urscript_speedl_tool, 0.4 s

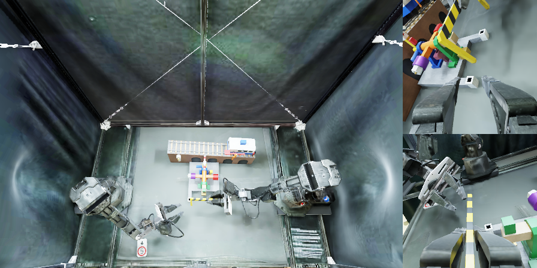R 37 1094 186, -95 30 -4, 5 29 96, 7. L -99 1134 150, 82 31 48, 28 51 -81, 26. Camera 1228, 0 90 44, 100 0 0

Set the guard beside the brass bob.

speedl(in_tool([0.008, 0.032, 0.033, -0.07, 0.09, -0.57]), a=5) # right
rq_move(255) # right
speedl(in_tool([0.009, 0.008, 0.063, 0.10, -0.46, -0.50]), a=5) # left
rq_move(148) # left
